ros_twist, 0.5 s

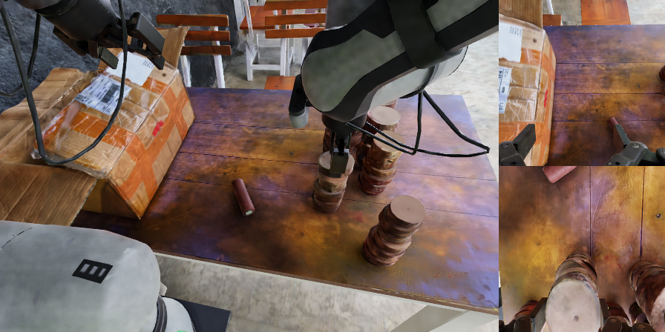R 365 -17 161, -1 -2 -100, 100 1 -1, 59. L 350 339 385, 47 -1 -88, 0 -100 2, 88. Camera -38 25 617, 61 23 -76, 22 -97 -11

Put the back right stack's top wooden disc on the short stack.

right_twist: {linear: {x: 0.000, y: 0.001, z: 0.001}, angular: {x: 0.00, y: 0.00, z: -0.01}}
right_gripper: {position: 0.078}
left_twist: {linear: {x: 0.000, y: 0.000, z: 0.000}, angular: {x: 0.00, y: 0.00, z: 0.00}}
left_gripper: {position: 0.088}
